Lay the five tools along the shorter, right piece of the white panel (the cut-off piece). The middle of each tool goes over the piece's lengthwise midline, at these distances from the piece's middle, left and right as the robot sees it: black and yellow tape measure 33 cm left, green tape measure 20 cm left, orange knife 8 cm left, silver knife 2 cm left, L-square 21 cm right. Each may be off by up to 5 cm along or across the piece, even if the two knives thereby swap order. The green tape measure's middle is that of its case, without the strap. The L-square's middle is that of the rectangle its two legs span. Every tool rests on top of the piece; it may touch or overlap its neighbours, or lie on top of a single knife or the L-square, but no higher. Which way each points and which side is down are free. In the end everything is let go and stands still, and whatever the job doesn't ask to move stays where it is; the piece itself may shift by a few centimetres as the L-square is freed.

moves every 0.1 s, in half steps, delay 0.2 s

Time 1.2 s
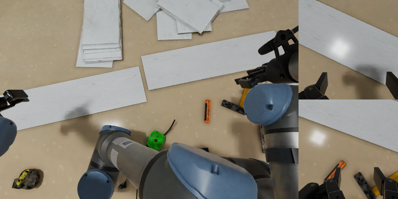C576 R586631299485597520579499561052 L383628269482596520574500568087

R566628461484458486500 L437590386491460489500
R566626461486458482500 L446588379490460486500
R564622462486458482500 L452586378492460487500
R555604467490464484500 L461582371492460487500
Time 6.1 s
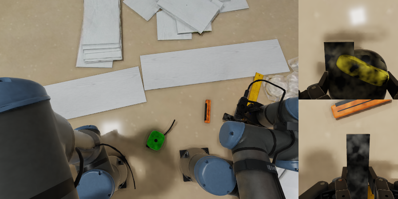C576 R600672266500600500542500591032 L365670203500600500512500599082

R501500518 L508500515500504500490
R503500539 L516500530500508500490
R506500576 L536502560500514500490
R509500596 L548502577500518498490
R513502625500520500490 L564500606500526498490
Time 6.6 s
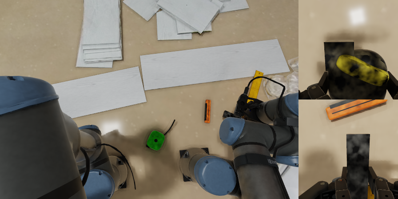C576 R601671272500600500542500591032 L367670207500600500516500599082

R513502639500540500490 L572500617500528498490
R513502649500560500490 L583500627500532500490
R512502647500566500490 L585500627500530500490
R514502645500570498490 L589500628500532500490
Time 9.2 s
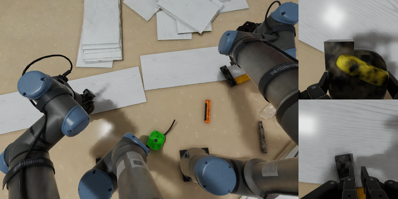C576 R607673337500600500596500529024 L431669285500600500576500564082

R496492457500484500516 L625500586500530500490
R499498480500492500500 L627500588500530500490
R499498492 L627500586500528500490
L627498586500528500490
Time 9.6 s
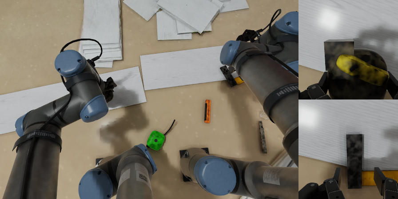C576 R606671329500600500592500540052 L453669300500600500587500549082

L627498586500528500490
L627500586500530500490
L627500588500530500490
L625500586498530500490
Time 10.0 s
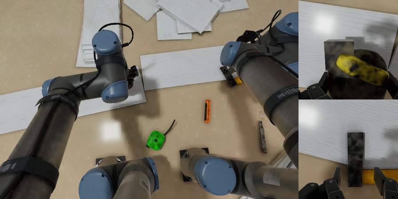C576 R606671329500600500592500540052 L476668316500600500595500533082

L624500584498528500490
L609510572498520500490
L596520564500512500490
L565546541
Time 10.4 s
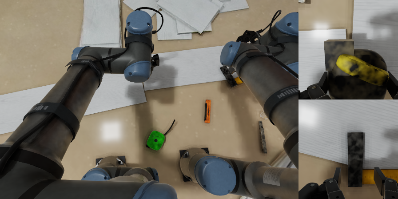C576 R606671329500600500592500540052 L498668331500600500599500516082

L548564533
L520572513
L511566506
L500544500
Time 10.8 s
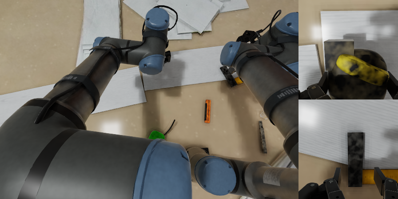C576 R606671329500600500592500540052 L507678338500600500599500514082

L500534498
L500516498
L500510498
L500504498500500500514
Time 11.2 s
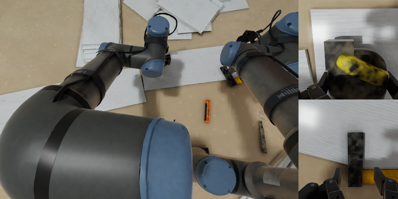C576 R606671329500600500592500540052 L507685338500600500599500514082

L500502498500500500505
L500502498500500500505
hold
hold
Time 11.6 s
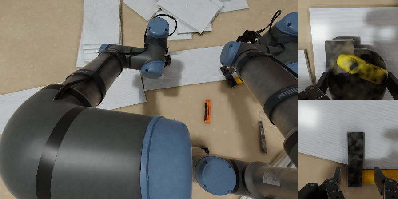C576 R606671329500600500592500540052 L507685337500600500599500514087

hold
hold
hold
hold
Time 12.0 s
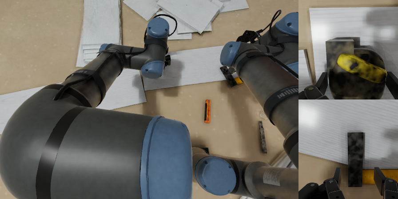C576 R606671329500600500592500540052 L507685337500600500599500514087

R500516500 L500484500
R500532498 L500466500
R500556498 L502436502
R501568496500502500500 L501418504
R502564498 L502418486500502500500
R502548498 L500430470500504500500
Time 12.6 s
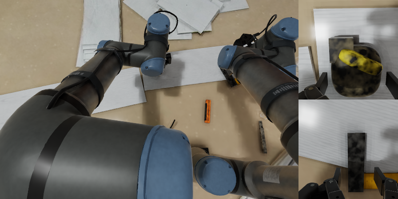C576 R606679329500600500592500540052 L507676337500600499599500514087

R502530500 L501452434502512500500
R500524498 L501466407502516500500
R500514498 L501484375502524500500
R500508498 L501492363500526500500
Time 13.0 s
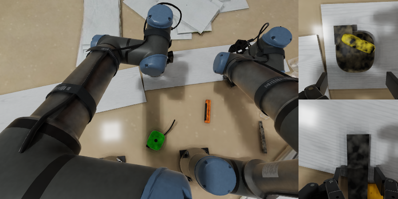C576 R606686329500600500592500539052 L508667327500600499600500508087

R500502500500500500460 L500500353500530500500
R500500500500500500460 L502500353500530500500
R500498500500500500460 L502500353502530500500
R500498500500500500463 L502502353502530500500
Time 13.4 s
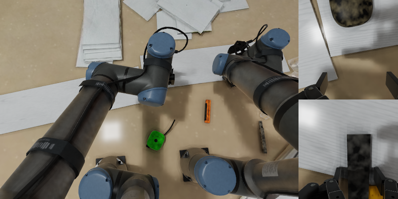C576 R606687328500600500592500539037 L508667301500600499600500491087

R502478500500500500468 L500502353500530500500
R502460502500500500468 L500502353500530500500
R502430502500500500468 L502502357500528498500
R500418502 L504502359502528498500
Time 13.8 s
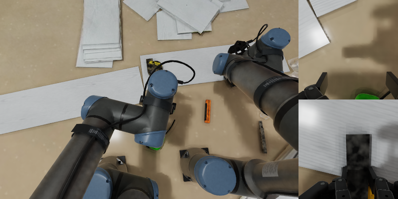C576 R606684328500600499592500539032 L508667275499600499596500473087

R500424502 L502502381500524500500
R500442502 L502502397500520500500
R500472502 L500502431500514500500
R500486502 L501500450500510500500
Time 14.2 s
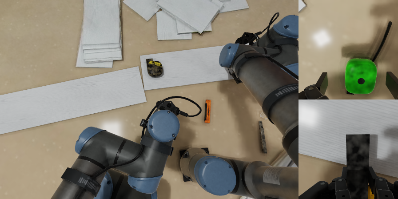C576 R607672328500600499592500539032 L508668252500600499591500459087

L501500478
L499500490
hold
hold
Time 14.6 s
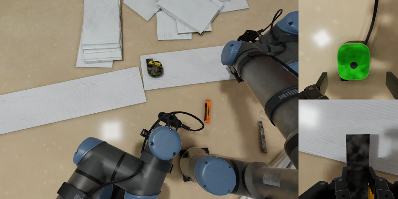C576 R606670328500600499592500539032 L509668246500600499589500455087

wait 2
R502498516 L498514500
R503498533 L498528500502500498500
R506500561500504500490 L498548500
R505502577500508500490 L498558500502498498500
R506512588500528500490 L498562500
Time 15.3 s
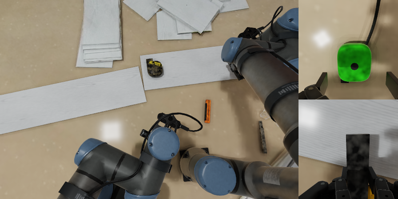C576 R607670334500600500592500539032 L508672246500600500589500455087

R506524584500546500490 L500558500
R506548561500544500490 L500556500
R504562545500528500490 L500556500
R501566518500510500490 L500548500
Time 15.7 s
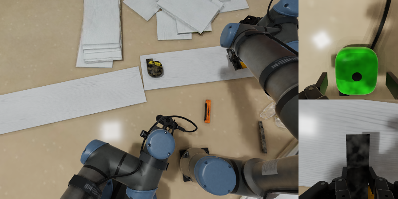C576 R608673349500600500598500517032 L508683246500600501590500455087

R501560508 L502538500
R500542498 L502514500
R500532498 L500498498
R500516498 L500484500500500500460
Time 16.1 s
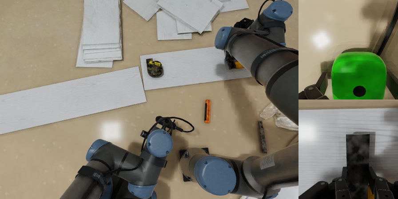C576 R608684352500600501599500513032 L508690246500600501590500455087

R500512498 L502480502500500500460
R501504496500500500518 L501476504500500500460
R499504496500500500518 L502474502500500500460
R501502496500500500518 L502464502502500500460
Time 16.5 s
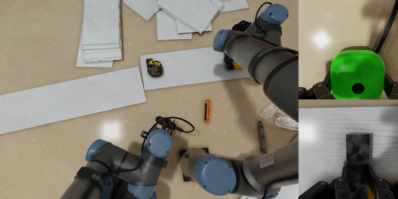C576 R608685352500600501599500513032 L508687245500600500590500455072

R500500498500500500512 L502454502502500500460
L502438502
L502430502
L502440502
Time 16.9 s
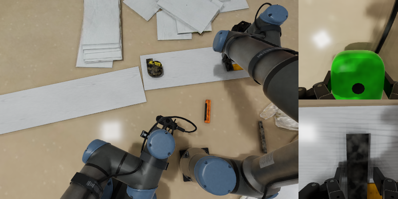C576 R608686352500600501599500513050 L508680245500600500590500455072

L502454502
L502478502
L502488502
hold
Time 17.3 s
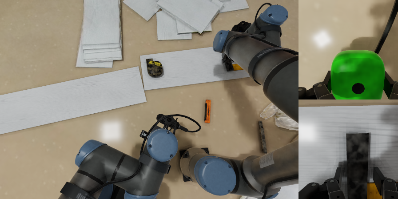C576 R608686351500600501599500513050 L508671245500600500590500455072

hold
R500482500 L506498517500496500490
R500466498 L511498534500492500490
R503454480 L521498566500486500490
R506456460 L527498584500482500490
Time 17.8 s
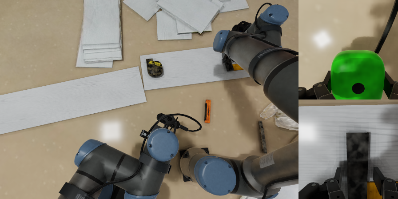C576 R608683351500600501599500513050 L509671248500600500590500457072

R511472419498500500494 L533496608500478500490
R515486393498500500494 L535496614500476500490
R517500375498498500494 L538496620500474498490
R519502381 L538498620500474500490
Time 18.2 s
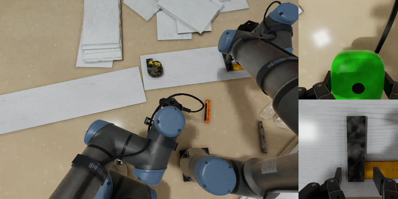C576 R610678339500600500599500513044 L514670265500600500595500469072

R515522409 L538498620500474500490
R511540435 L538498620500476500490
R504554470 L538498620500476498490
R502556486 L538496620500474498490
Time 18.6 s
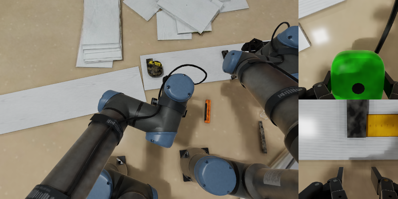C576 R612680321500600500599500514044 L521670286500600500599500484072

R500544500 L538498620500474500490
R500532500 L538498618498474500490
R499514508 L538498620498474500490
R498508516 L538498618498474500490
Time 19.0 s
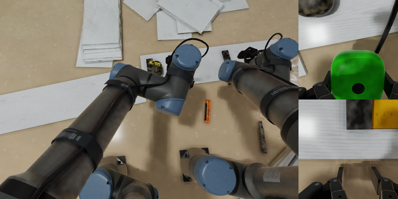C576 R613688319500600500599500514044 L528669307500600500600500500072

R496502526 L538498620500476500490
R496502528 L538500618500476500490
R494500529500496500500 L533508612500482500490
R494500529500494500500 L530516601500486500490
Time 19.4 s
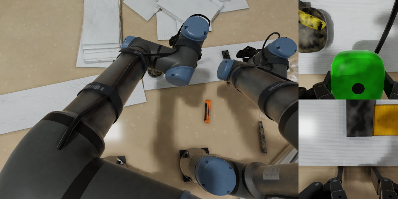C576 R612689323500600500599500514044 L534669329500600500599500515072

R494502529500492502500 L522540574
R496502530500492502500 L517558553
R494502527500492500500 L507566525
R494500525500492500500 L504560515
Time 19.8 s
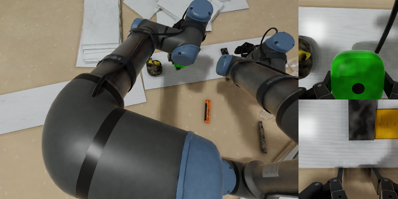C576 R611689328499600500598501518044 L539675343500600500598500521072

R497484508 L499544504
R501468490 L500534500
R495450463500502500500 L498516500
R487444448500504500500 L498510500
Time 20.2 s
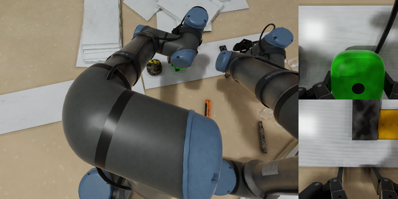C576 R611687330499600500598501521044 L540683345500600500598500521072

R457448419500512500500 L500504500500500500515
R433460402500520500500 L500502500500500500515
R407476384500526500500 L500502500500500500515
R401484383500528500500 L500502500500500500509
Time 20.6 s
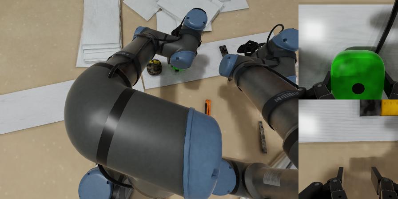C576 R605678317499600500599501515044 L539684345500600500598500521078

R397488383500528500500
R401488385500528500500
R413490399500522500500
R425492413500520500500
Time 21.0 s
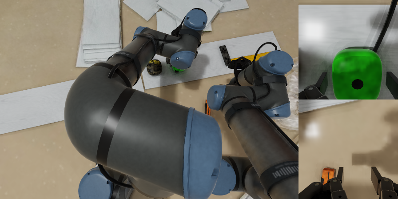C576 R587675295499600500600501498044 L539684345500600500598499521087

R447494442500514500500
R463496459500510500500
R482500481
R493500491
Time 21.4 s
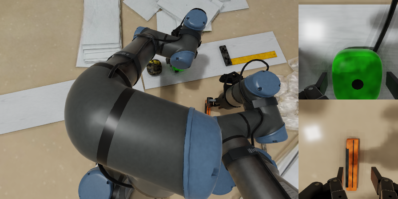C576 R576674283499600500599501488044 L539684345500600500598500521087

hold
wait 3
R498516500 L500482500
R498530500500502498500 L500466500
R498554498 L500432500
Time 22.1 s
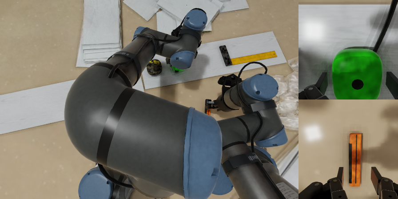C576 R575674282499600500599501487044 L539684345500600500598500521087

R498564498 L502410502
R501558496 L488396498
R500544498 L475400494
R502528500 L438412483
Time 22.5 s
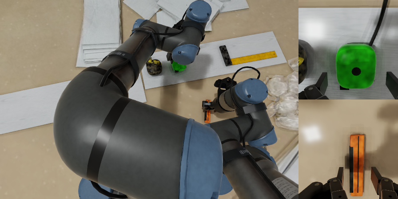C576 R575685281500600500599500486044 L539671345500600500598500521087

R500524498 L413422476
R500514498 L382442463
R500506498 L371456458
R502502500500500500460 L361470454
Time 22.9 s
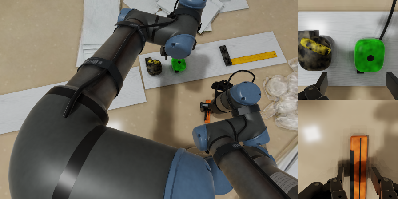C576 R575689281500600500599500486044 L525657340500600500598500521087

R502500500500500500460 L359472456
R502498500500500500460 L363476457
R500496500500500500471 L367476457
R500486500500500500475 L386480462
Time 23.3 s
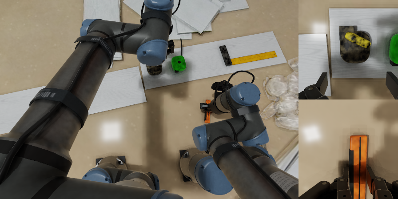C576 R575689281500600500599500486025 L500653332500600500598500521087

R500476500500500500475 L403482468
R500458502500500500475 L434488479
R500450502 L452490485
R500454502 L479494493
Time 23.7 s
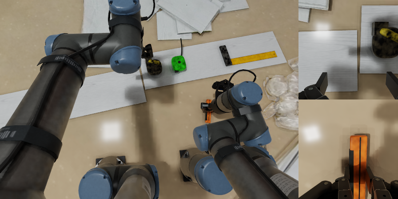C576 R575685281500600499599500486025 L482650326500600500598500521087

R500466500 L490494497
R500484500
R500494500
hold
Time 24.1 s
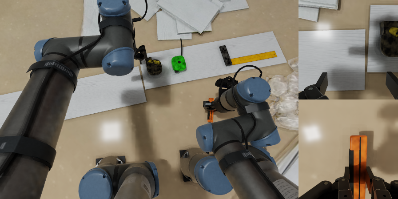C576 R575678281500600500599500486025 L479650325500600500598500521087

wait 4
R498500516
R498500532500496500490
R495498562500492500490
R493498580500488500490
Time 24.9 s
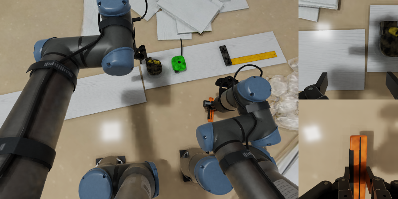C576 R575678284500600499599500487025 L479649325501600500598499521087

R491498610500484500490
R489500626502480500490
R489500640502478500490
R489500640500478500490
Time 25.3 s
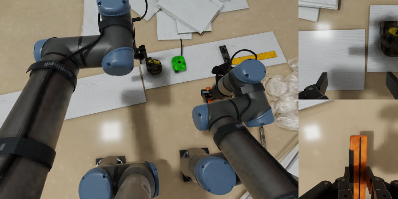C576 R573678301500600500600500496025 L479649325501600500598499521087

R490500642500480500490
R488500642500480500490
R489500638500480500490
R489500636500480500490
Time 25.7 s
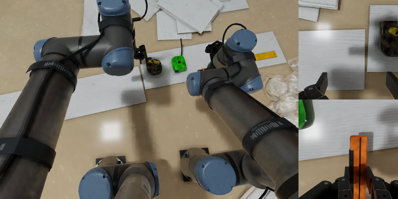C576 R571678326500600500600500509025 L479649325501600500598499521087

R492510612500486500490
R493518594500492500490
R494528556
R497532536
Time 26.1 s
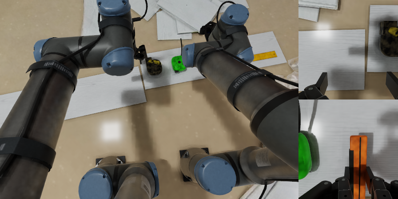C576 R569680348500600500598500519025 L479649325501600500598499521087

R501530510
R501524506
R500514500
R500508500
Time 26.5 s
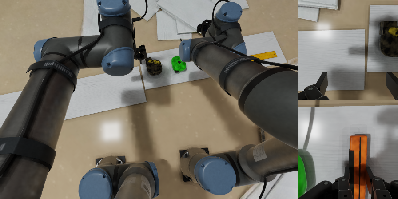C576 R569685352500600500598500519025 L479649325501600500598499521087

R500502500500500500517
R500500500500500500517
R500498500500500500517
R500498500500500500511
